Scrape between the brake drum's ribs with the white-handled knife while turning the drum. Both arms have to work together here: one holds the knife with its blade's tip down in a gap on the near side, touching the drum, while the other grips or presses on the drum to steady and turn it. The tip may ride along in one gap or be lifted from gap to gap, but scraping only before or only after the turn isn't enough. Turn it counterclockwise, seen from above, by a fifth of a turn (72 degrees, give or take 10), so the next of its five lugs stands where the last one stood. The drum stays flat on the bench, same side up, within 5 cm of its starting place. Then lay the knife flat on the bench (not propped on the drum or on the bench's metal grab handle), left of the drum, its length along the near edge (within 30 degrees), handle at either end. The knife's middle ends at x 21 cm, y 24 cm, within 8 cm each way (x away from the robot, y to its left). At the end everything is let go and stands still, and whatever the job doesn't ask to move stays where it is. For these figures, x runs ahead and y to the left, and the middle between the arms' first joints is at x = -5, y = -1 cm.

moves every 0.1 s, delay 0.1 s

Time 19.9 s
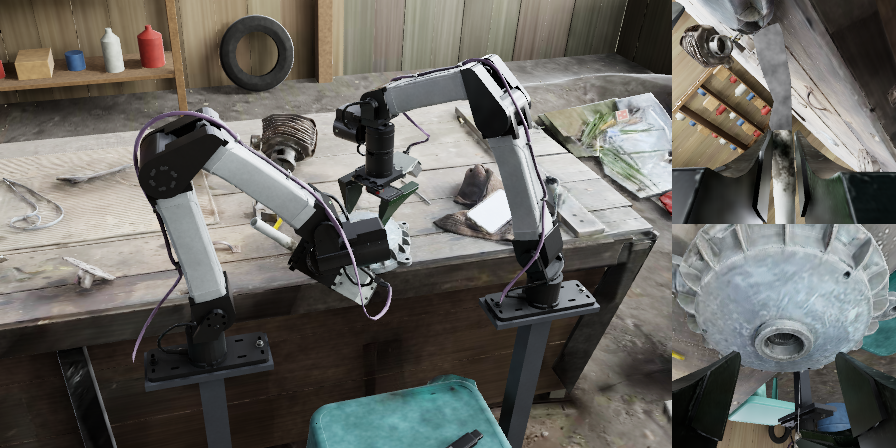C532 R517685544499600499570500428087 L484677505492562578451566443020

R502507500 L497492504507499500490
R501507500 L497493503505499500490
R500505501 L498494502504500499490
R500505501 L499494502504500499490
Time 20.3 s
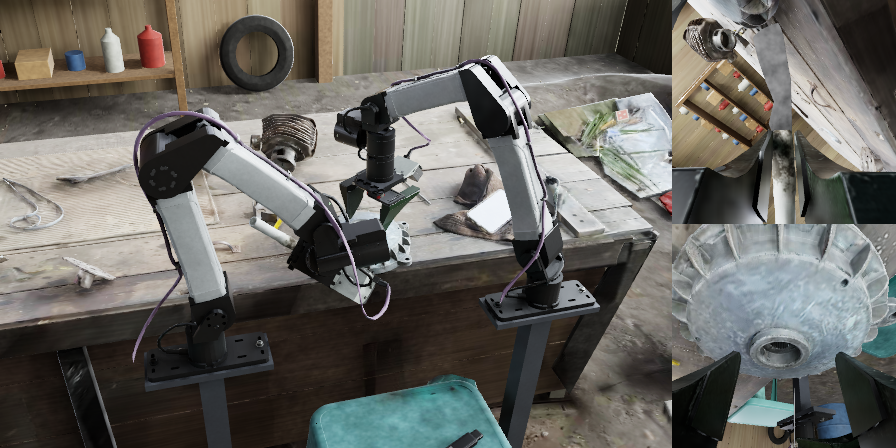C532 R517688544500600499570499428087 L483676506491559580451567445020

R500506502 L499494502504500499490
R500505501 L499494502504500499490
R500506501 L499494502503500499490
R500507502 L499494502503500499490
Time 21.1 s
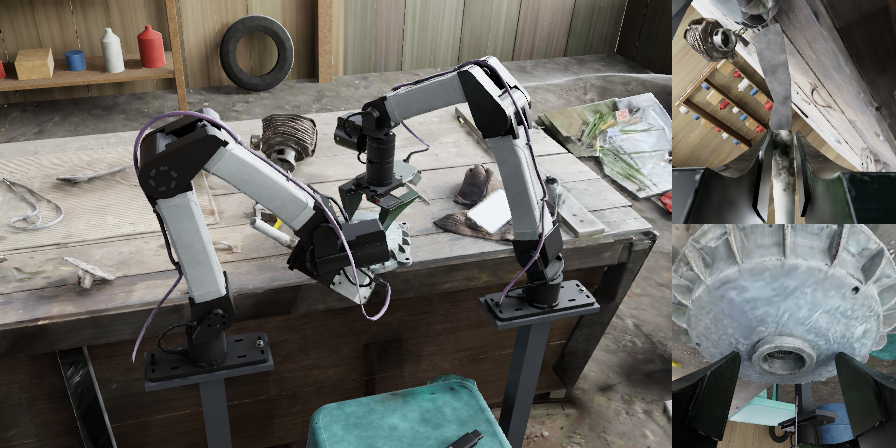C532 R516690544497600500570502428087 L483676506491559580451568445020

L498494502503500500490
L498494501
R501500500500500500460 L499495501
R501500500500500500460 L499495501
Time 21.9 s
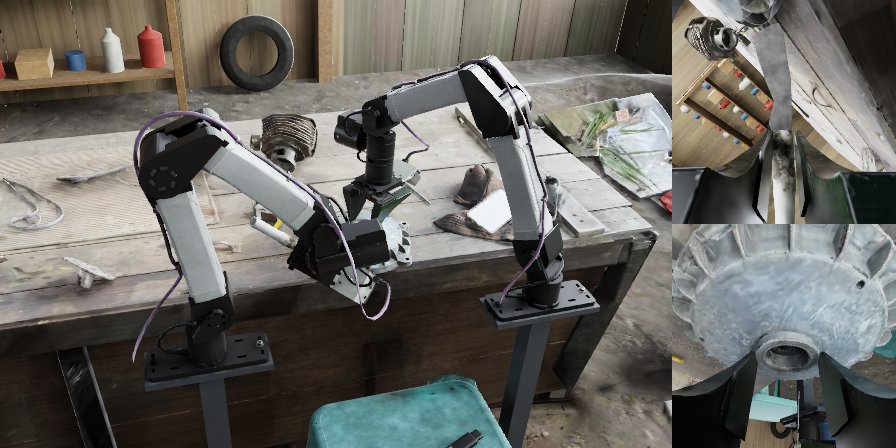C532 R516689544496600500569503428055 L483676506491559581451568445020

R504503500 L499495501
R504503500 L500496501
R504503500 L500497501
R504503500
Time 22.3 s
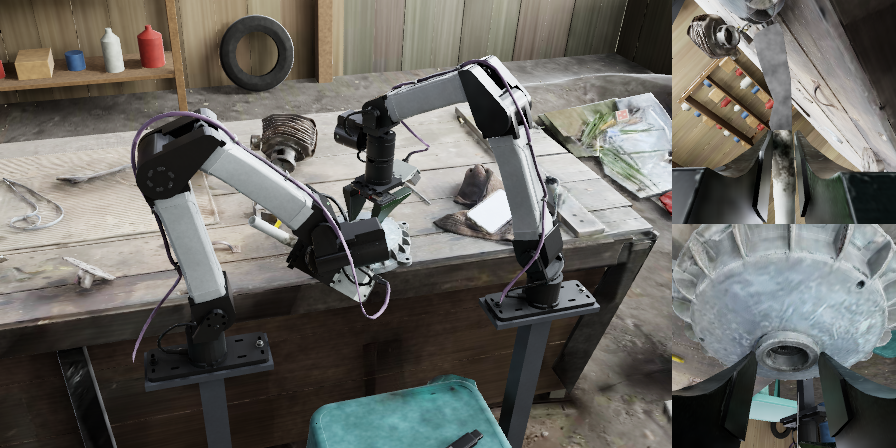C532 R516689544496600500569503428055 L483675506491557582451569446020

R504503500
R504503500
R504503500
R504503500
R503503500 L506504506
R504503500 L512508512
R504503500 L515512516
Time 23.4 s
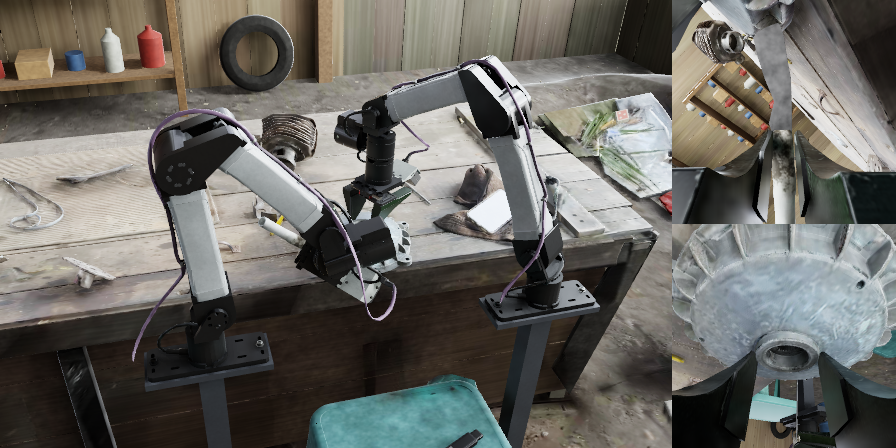C532 R516689544496600500569503428055 L487678510491556582450569448020

R504503500 L505514506
R504503500 L500515503
R504503500 L497514500
R504503500 L496515498
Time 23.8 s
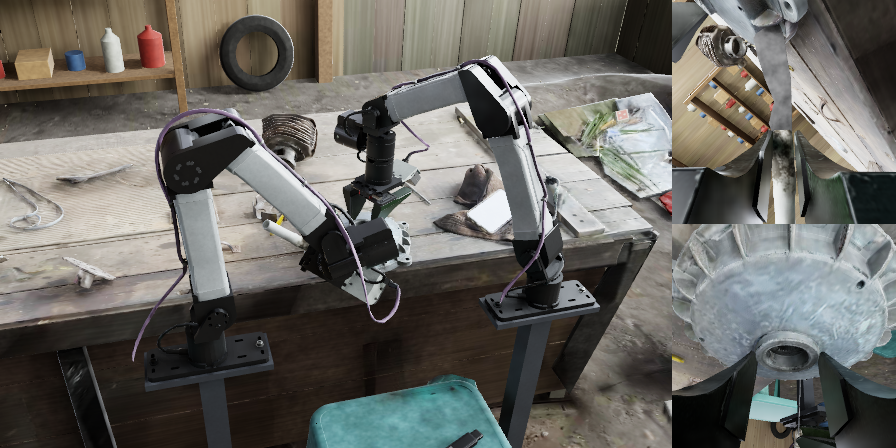C532 R516689544496600500569503428055 L489680511493555583451570449020

R504503500 L496516497
R503503500 L497516500497499501490
R503503500 L498515503497498501490
R504503500 L498515503496499501490
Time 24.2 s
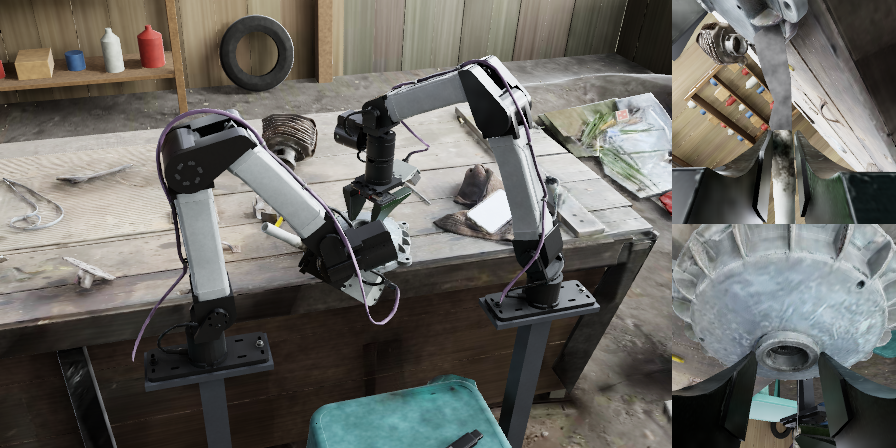C532 R516689544496600500569503428055 L488680512493554584452572450020

R503503500 L499514503495499501490
R504503500 L498514502495499502490
R504503500 L498514501495499502490
R504503500 L498514500494500502490
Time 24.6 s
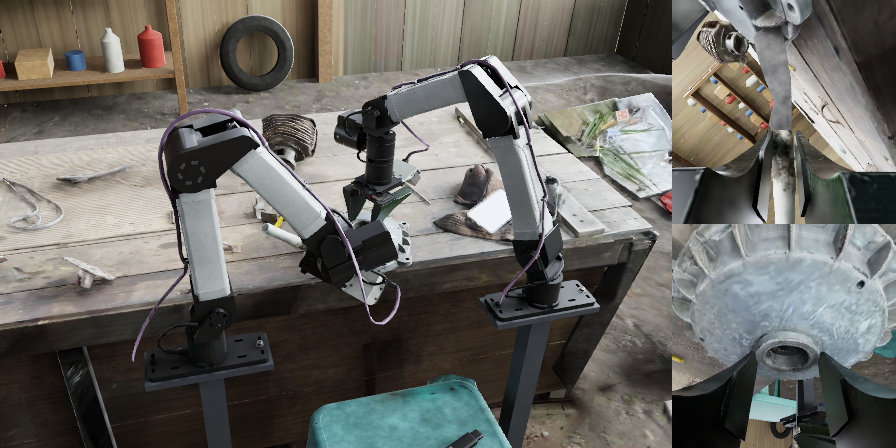C532 R516689544496600500569503428055 L489680512493553585452573451020

R504503500 L498514500494500502490
R504503500 L498514500494500502490
R503503500 L498514500494500502490
R503503500 L498514500494500502490
R501502499500493498490 L499514498494499502490
R499501497500486498490 L501514496494498502490
R497501496500482498490 L504513493495497501490
R495500495500478498490 L509512490494497500490
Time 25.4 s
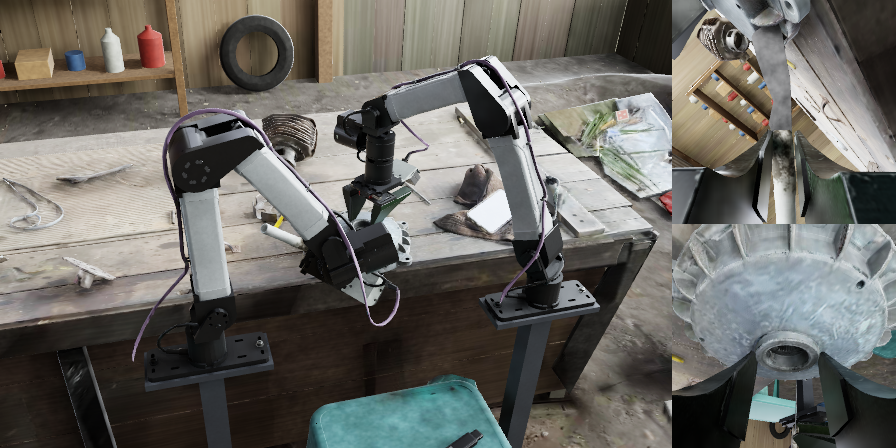C532 R515689544496600500570503429055 L488680512491551585452573451020

R496500494500476499490 L511511488494497500490
R497500492500474499490 L513511487494497501490
R497500491499473499490 L515511487493497500490
R497500490499472499490 L515511487493496500490
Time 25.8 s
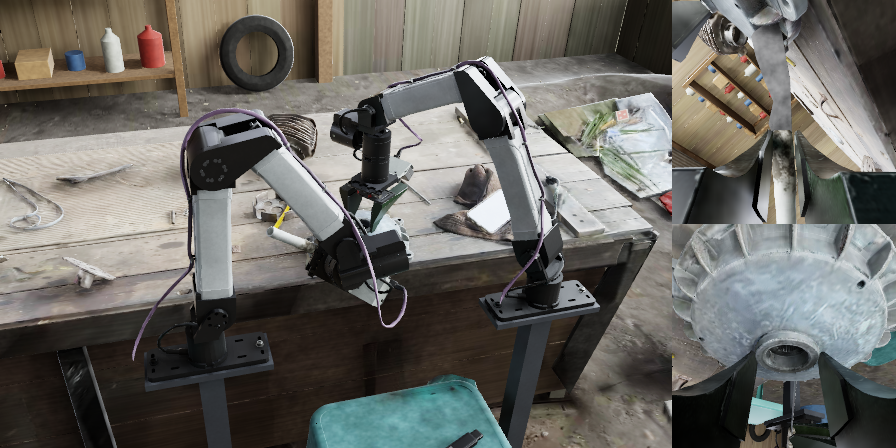C532 R515689546497600501579503438055 L491681512486550586453573450020

R498500490499472499490 L516511487493496499490
R498500489498472499490 L516511487493496499490
R498500489498472499490 L517511488493496498490
R498500488498472499490 L517511488493496498490
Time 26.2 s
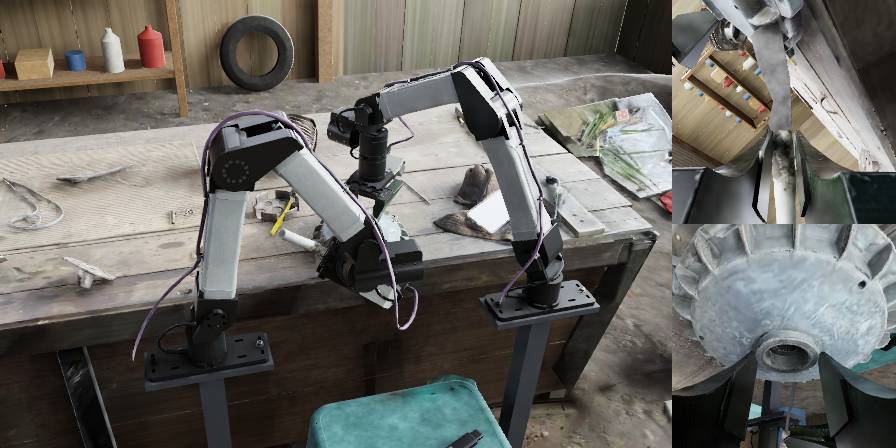C532 R515689546497600501588503452056 L495680510482549586453572449020

R499500487497472499490 L517511489493496498490
R499500487497472499490 L517511489493495498490
R498500487497472499490 L517512490493495497490
R498500486497473499490 L516512490493495498490
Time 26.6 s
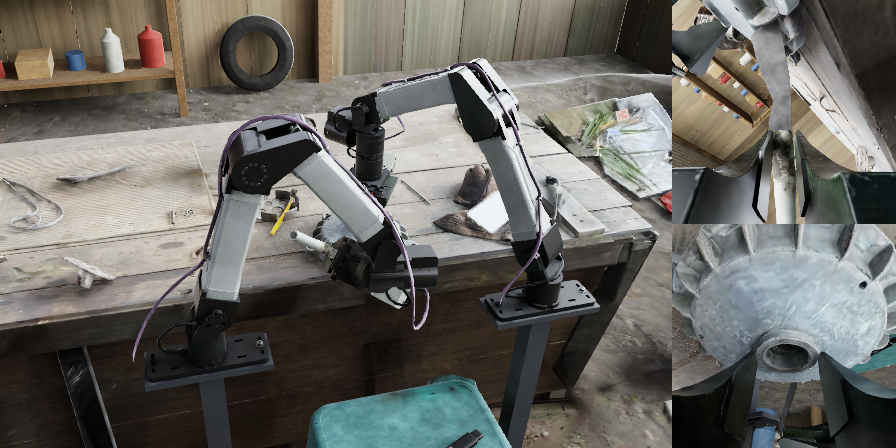C532 R514689547497600502594503467056 L499680509479548585455572447020

R498500485497473499490 L516512491493495498490
R498500485496473498490 L516512491493495498490
R498500485496473498490 L515512492494494498490
R499500484496473498490 L514512492494494498490
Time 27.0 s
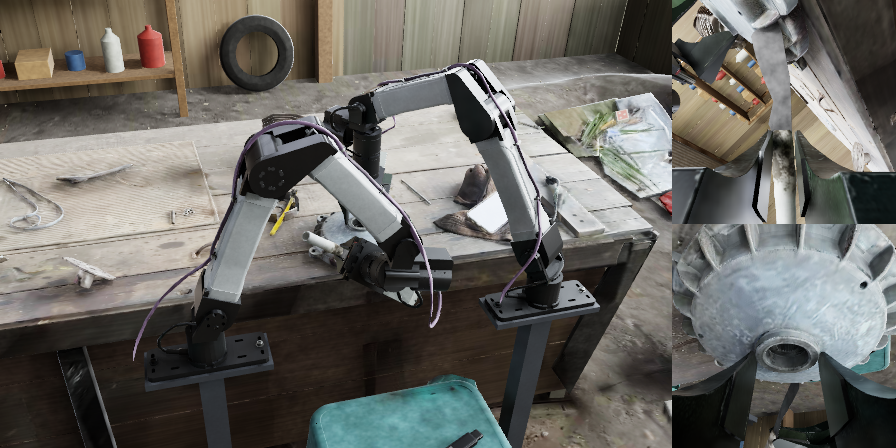C532 R514689548497600502599503483056 L503680509476549584457572446020

R499500484496474499490 L513512493494494499490
R499500483495474498490 L513511493494494499490
R499500484495474498490 L513512494494494499490
R498500483495474498490 L513512494494494499490
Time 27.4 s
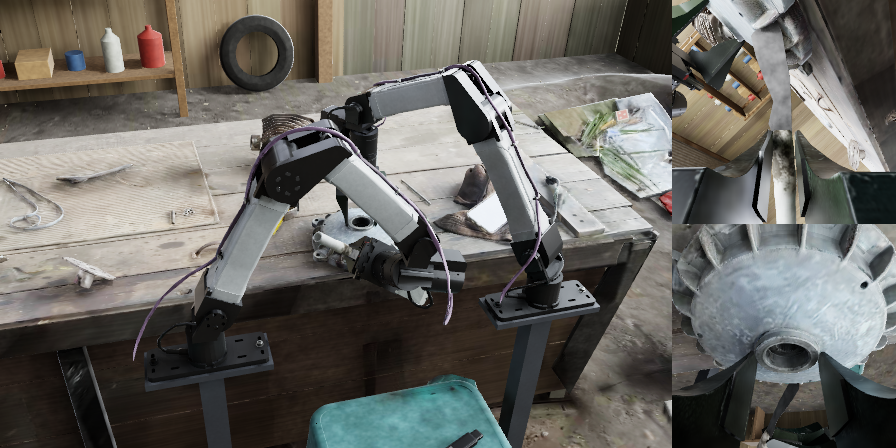C532 R514689548498600503600502500056 L508680509473548583459572444020

R499500483495474498490 L513512495494494499490
R499500483495474498490 L512512496494494499490
R499500484495475499490 L512512497494493499490
R499500484495475499490 L511512498495493499490
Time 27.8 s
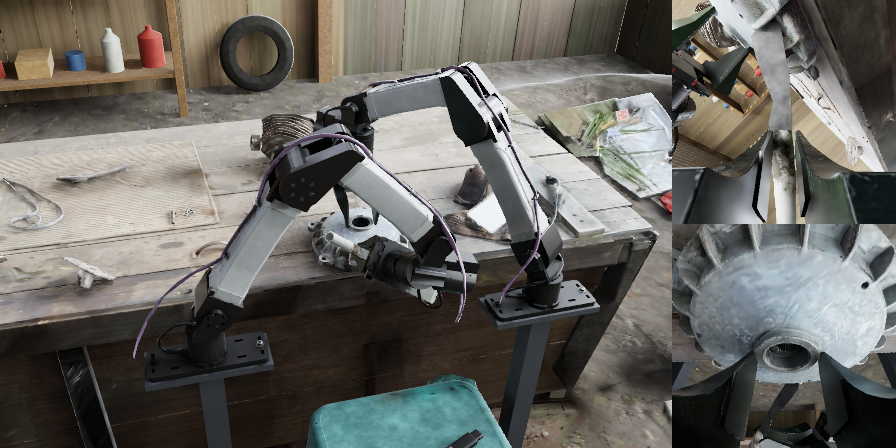C532 R514689547498600502598501518056 L512680510470548582460572443020

R498500484495475498490 L510512499495493499490
R498500484495477498490 L508512499495493499490
R498500484495481498490 L505512498495493500490
R499500484495481498490 L504512499495493500490
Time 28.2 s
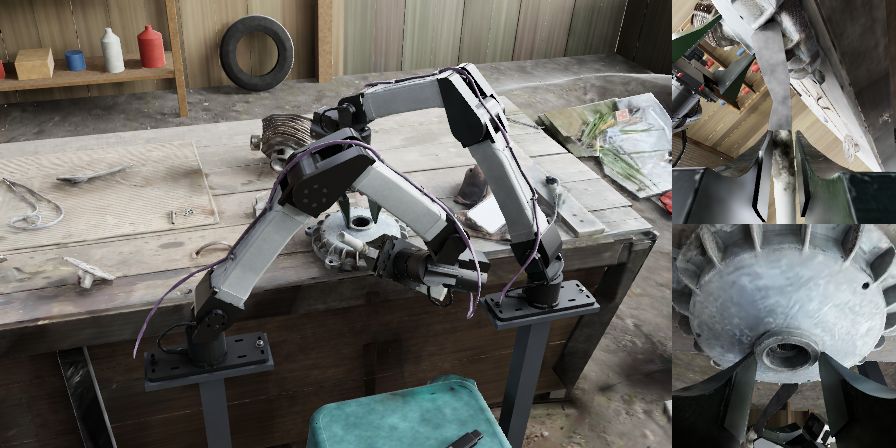C532 R514689548498600502594501533056 L515680511467549581462572441020

R499500484495481498490 L504513499495493500490
R499500484495482498490 L503512499495494500490
R500500484495482498490 L502513499495494500490
R500500484495483498490 L502513499495494500490
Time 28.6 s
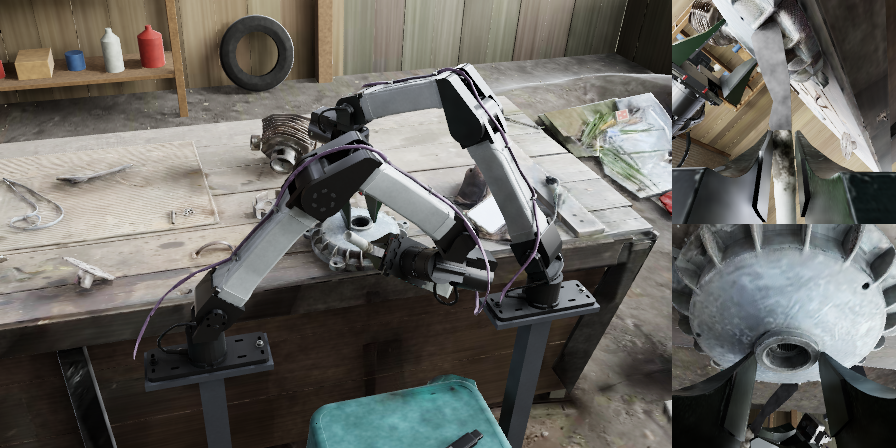C532 R513689547498600502590501543056 L517680511465549580464572440020

R500500484495485498490 L500513498495494500490
R500500484495488497490 L498513498495495501490
R501500484495490497490 L497513497495495501490
R501500485495491497490 L496513497495496501490
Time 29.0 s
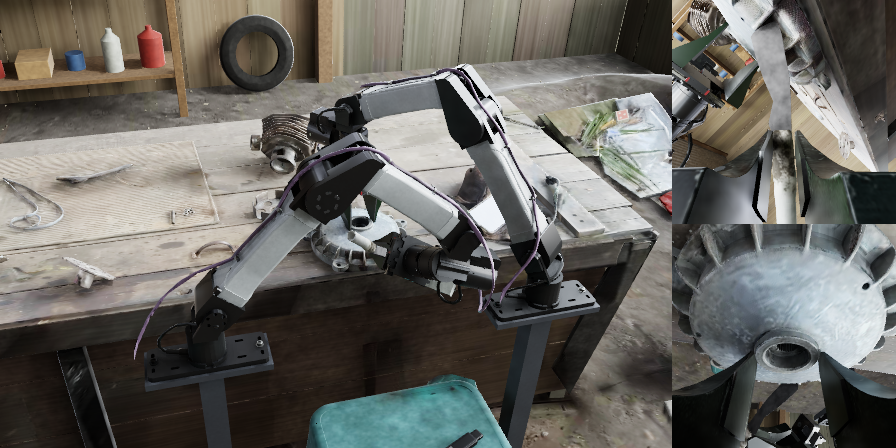C532 R513689547498600502588501548056 L519680512464549579465572440020

R501500485495491497490 L496513496495496501490
R501500484495491497490 L496513496495496501490
R501500485495491497490 L496513497495496501490
R501500485495492497490 L496513497495496501490
R501500485495492497490 L496513496495496501490
R501500485495492497490 L496513496495496501490
R501500485495492497490 L496513496495496501490
R501500485495492497490 L496513496495496501490
R501500485495492498490 L496513496495496501490
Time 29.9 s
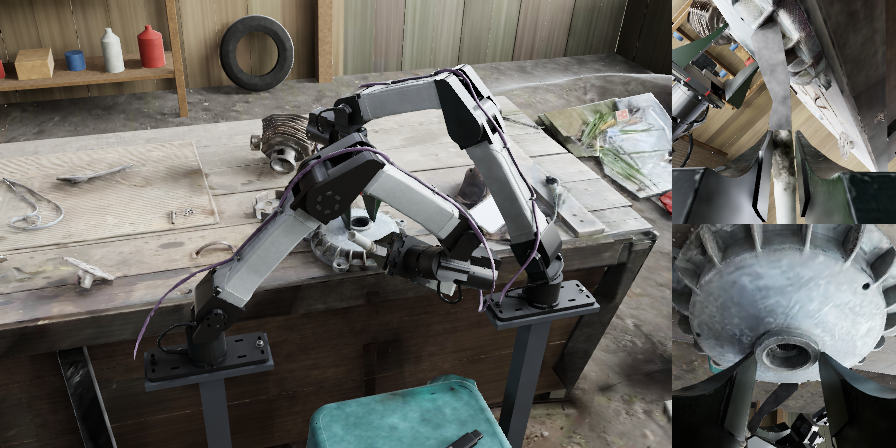C532 R513689547498600501586501550056 L519680512464549579465572440020

R502500486495494498490 L496512497495496501490
R503500486495496498490 L495511497495496501490
R503500487495497498490 L495511496495497502490
R504500487495498498490 L495511496495497502490
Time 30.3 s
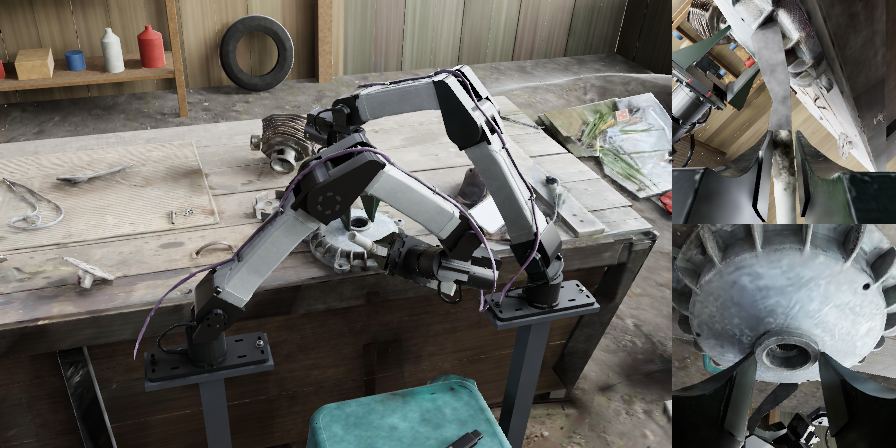C532 R513689547498600501585501553056 L519680512464549579466572440020

R504500489496498498532 L496501493495497502490
R504501491497498498532 L497490489495497502490
R503501494499499499528 L491480483495496497490
R502500504502503501500 L483471477496496493490
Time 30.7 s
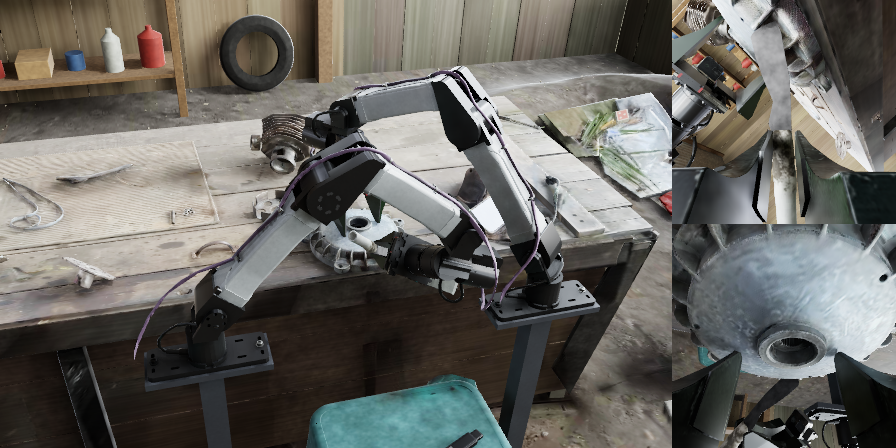C532 R513690544500600498582501557086 L519680512463551578468572438020

R502500511504505502500 L472470478497496486490
R502501514505506503500 L465468479498497481490
R503488514507506504500 L464474485499498476490
R503475513509506506500 L467484490499498473490
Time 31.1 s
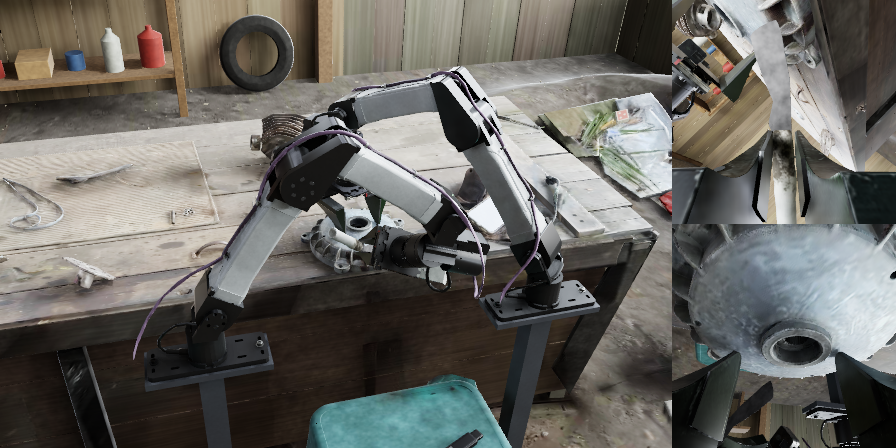C532 R513690543501600498582500558086 L510675506467558574479572434020

R506461515512506508500 L473492495499499473490
R510447518515506510500 L476496500499499474490
R512440520517506512500 L481496503499500477490
R516444519516506511500 L478498505498501476490
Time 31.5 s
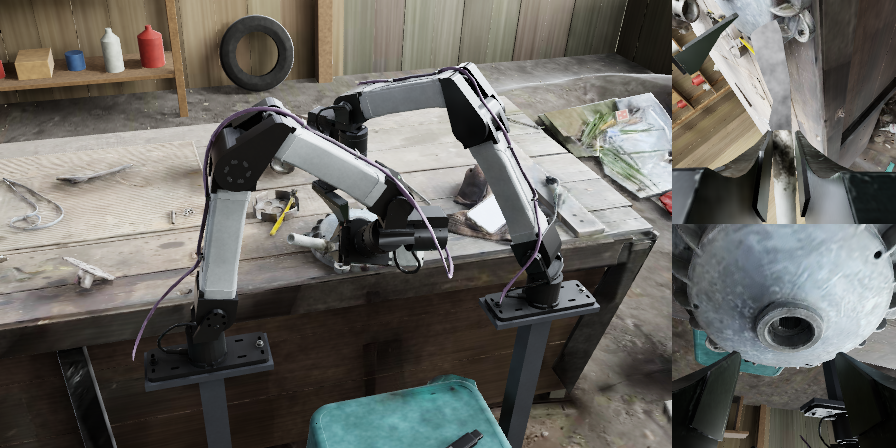C532 R515684543498600502581500558086 L498674504479567571498573431020

R521453519514505509500 L474499507496503474490
R518469518511506506500 L469501509495504473490
R513479518509506504500 L471501511494505472490
R507484515508506504500 L489499509497506479490
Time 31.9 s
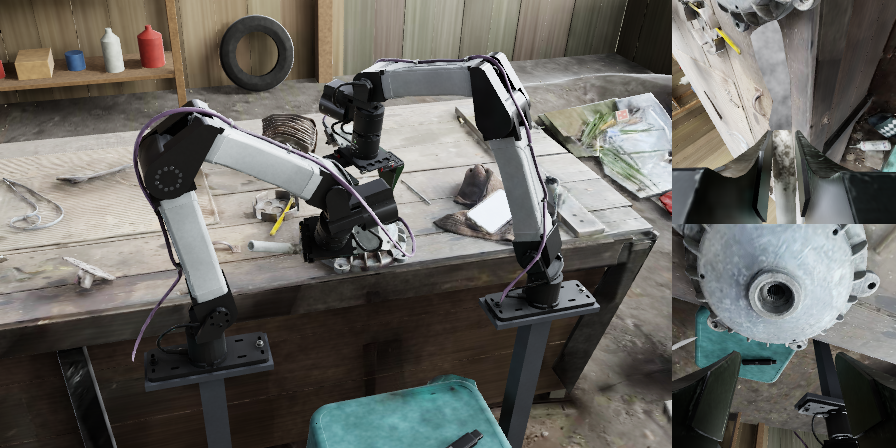C532 R518674544492599510581501558086 L483676505493574566515567427020

R505485514507506504500 L492501510496508479490
R505485514507506504500 L489504511494509478490
R505485514507506504500 L477506514492509475490
R504485514507506504500 L480504515492511474490
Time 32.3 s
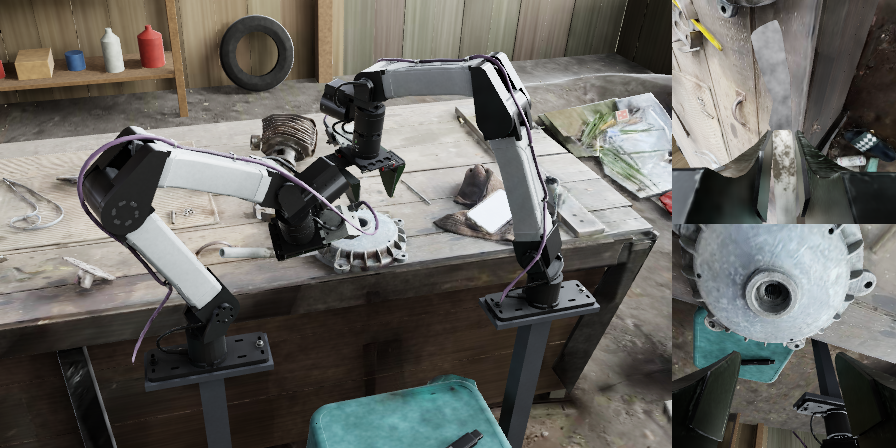C532 R519674545493599510581500558086 L472680508507580560528556422020

R504485514507506505500 L488505515492516473490
R504485514507506505500 L493506515492519473490
R504485514507506505500 L498506515493521472490
R504485514507506505500 L501505517494523472490
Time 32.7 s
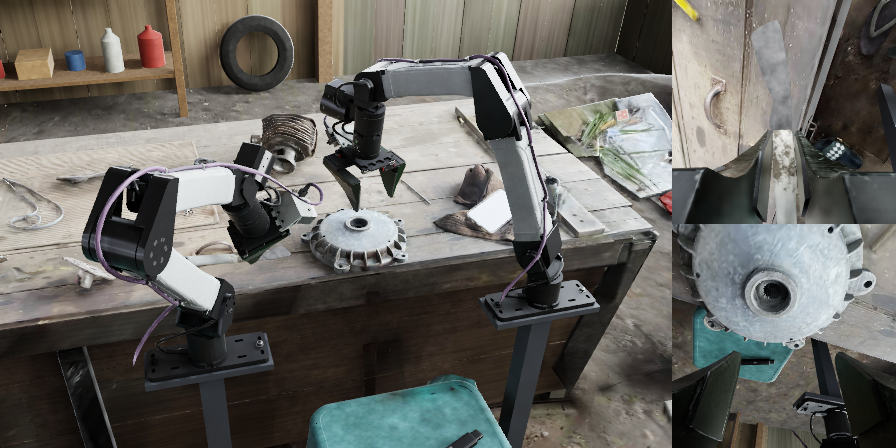C532 R519674544493599510581500558086 L458685512524584548541536416020

R503485515507506505500 L504504519495523472490
R501485514507505505500 L504498523496523473490
R498488511506504505500 L504494523497522474490
R496492508505503504500 L502494521496520475490
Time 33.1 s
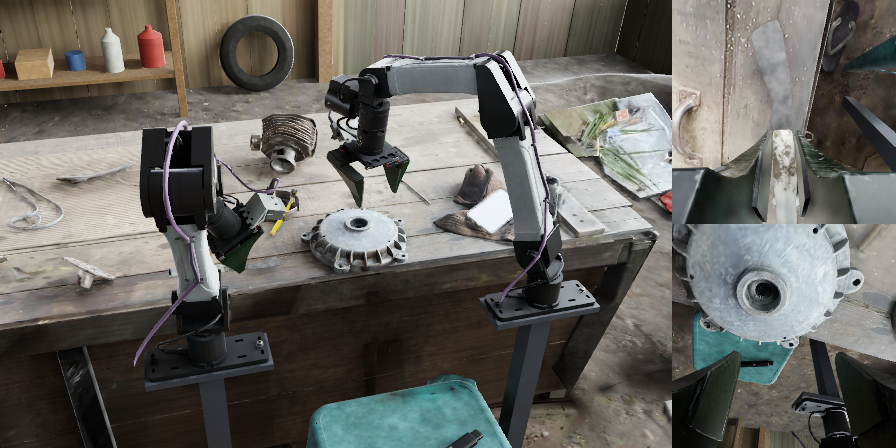C532 R521672546493599512582499557086 L453694516548582530537512408020

R496493507504503504500 L504501513496516479490
R496493507504503504500 L506503505497513483490
R496493507504503504500 L509502500499510487490
R496493507504503504500 L508500501499507489490
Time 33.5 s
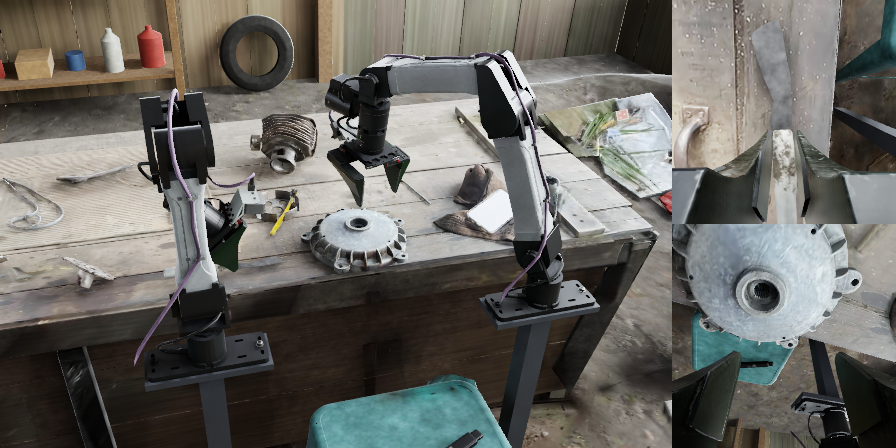C532 R521672546493599513582499557086 L450699521564575517526500403020

R496493507504503504500 L506498503499505490490
R496493507504503504500 L506494502500503492490
R496494507504503504500 L506495501500501493490
R496495505503503503500 L506496499500500495490
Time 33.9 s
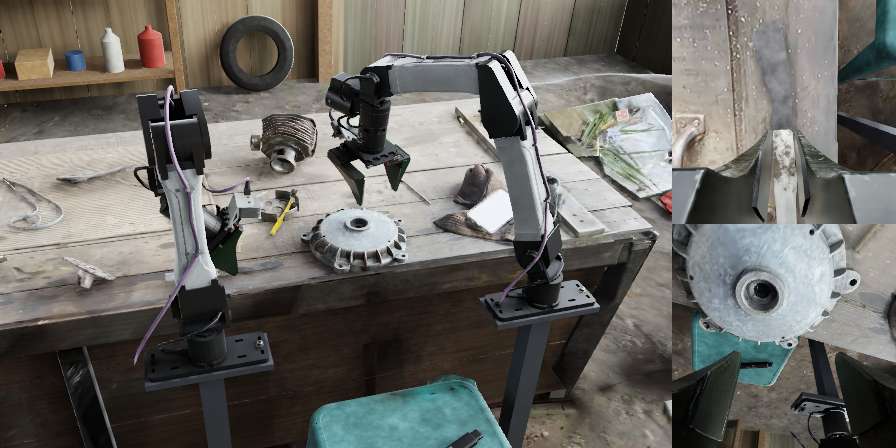C532 R521671547492599514583499556086 L450701522568572514521498402020

R497498504502502502500 L507499499499500495490
R498500502 L506502499499500495490
R498500502 L506503499499500495490
R498500502 L505502499499500496490
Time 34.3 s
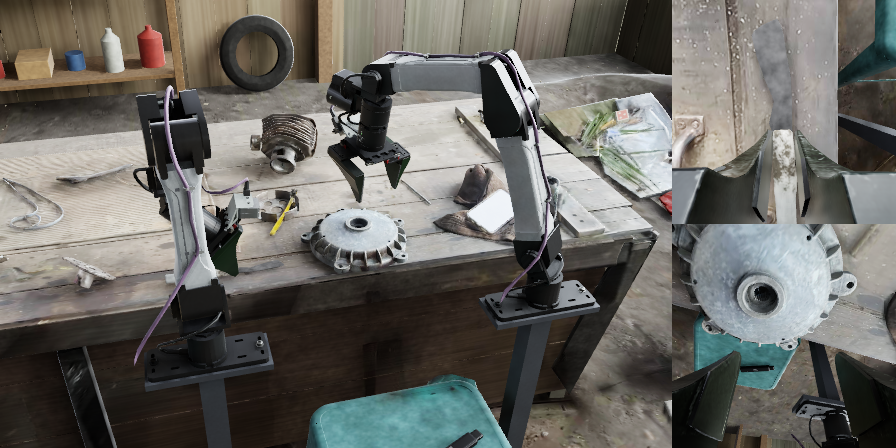C532 R521670547491598516583499556086 L450702522569571514521498402020

R498500502 L505502499499500496490
R498500502 L506502499499501497490
R498500501 L506502499499501497490
R498500501 L505502499499501497490
R498500501 L505502499499501497490
L505502499499501497490
L506502499499501497490
L506502499499501497520
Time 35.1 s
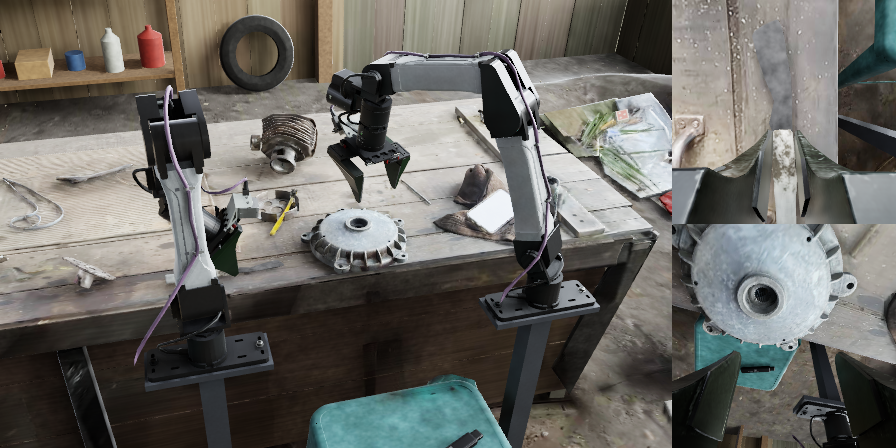C532 R521670548491598516583499555086 L450702522570570514522498402020

L505502499499501497520
L505502499500501497517
L500500500500500500500
hold
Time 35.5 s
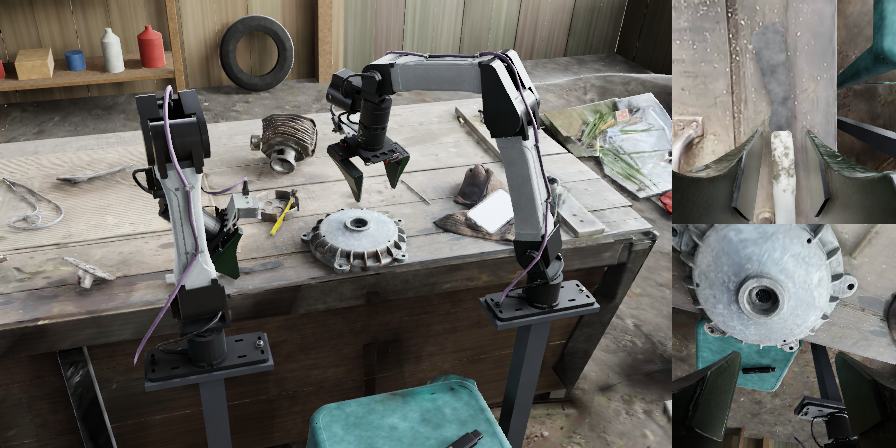C532 R520670548490598517584499555086 L451702522570570514521498402038

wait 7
L500488500
L499477500
L496458499500497500500
L493440498500495499500
L492439494500494499500
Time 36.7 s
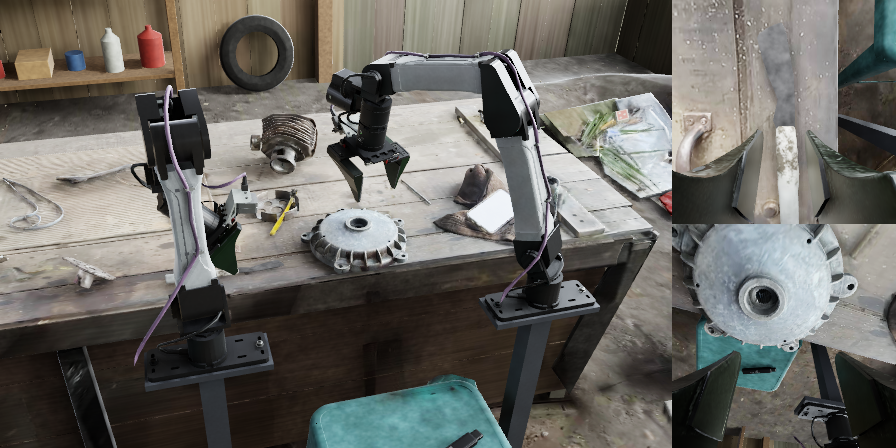C532 R520670548490598517584499555086 L449697523569571515522499403038

L494449489497494498500
L500469484494496496500
L504481485493498496500
L505486489495499497500
